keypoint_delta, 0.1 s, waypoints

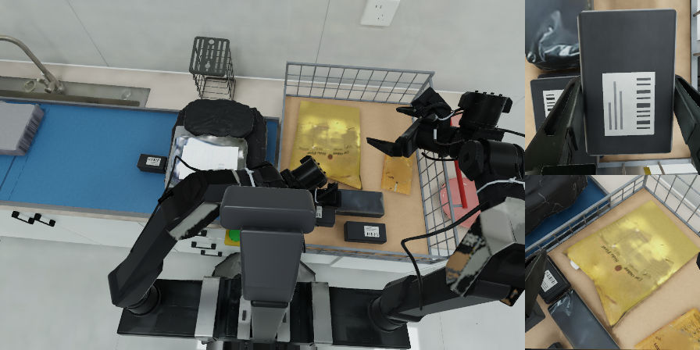R 278 586 383, -61 50 61, 71 1 70, 106. L 143 800 247, 55 83 -4, -11 2 -99, 58. Camera 936, 0 91 41, 100 0 0

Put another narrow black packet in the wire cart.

R499501500501499500501499501 L510533481496504541485508459
